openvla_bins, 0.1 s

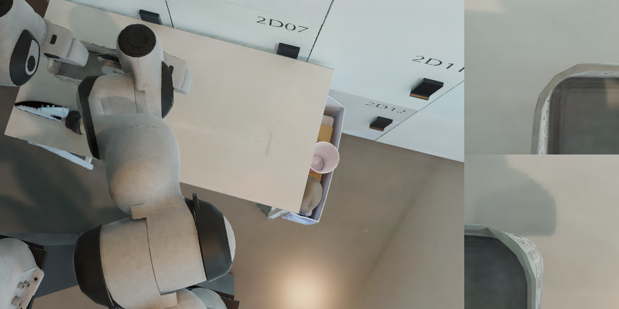R -198 -172 1231, -8 13 99, 97 24 5, 3. L -427 -235 1253, 6 17 98, 96 24 -10, 4. Camera 1346, 0 -16 -99

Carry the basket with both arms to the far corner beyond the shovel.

114 115 135 128 129 128 0 114 115 135 128 128 128 0
